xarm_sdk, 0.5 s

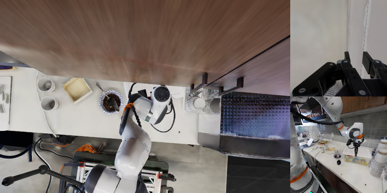R 499 -156 159, 1 1 -100, 93 36 1, 25. Camera 350 -92 1560, 11 1 -99, 13 -99 1
arm.set_servo_cartesian([498.7, -156.5, 158.8, 179.3, -0.2, 110.8])
arm.set_gripper_position(239)

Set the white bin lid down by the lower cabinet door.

arm.set_servo_cartesian([355.6, -124.1, 183.9, 179.9, 0.0, 94.6])
arm.set_gripper_position(0)
